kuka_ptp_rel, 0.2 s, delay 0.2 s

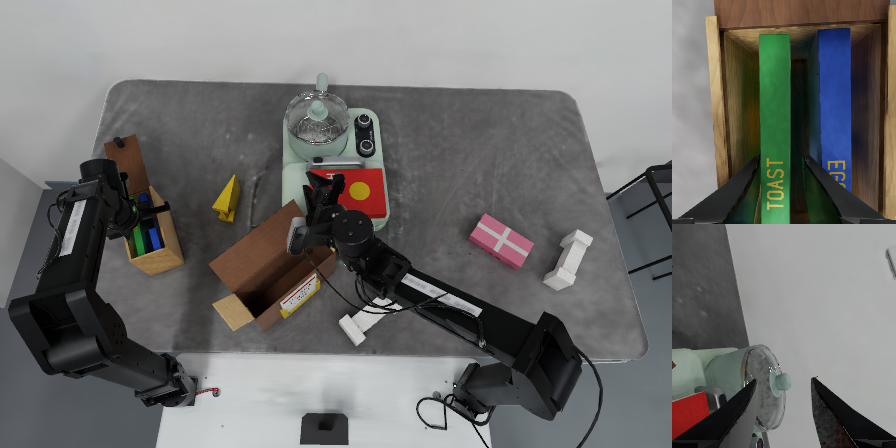R joints 50 89 61 19 18 -66, 367 42 274, 85 49 -22, 35 -21 91, 30. L joints 18 96 72 -50 -3 -3, 338 429 98, 21 15 -97, 38 -92 -6, 22. Camera 4 11 941, 39 -3 -92, 2 -100 4

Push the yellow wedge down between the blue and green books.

R: GRIP(30.6)
L: PTP_REL {A1 -1.85, A2 -2.72, A3 1.97, A4 -1.18, A5 0.90, A6 1.27}
L: GRIP(20.4)
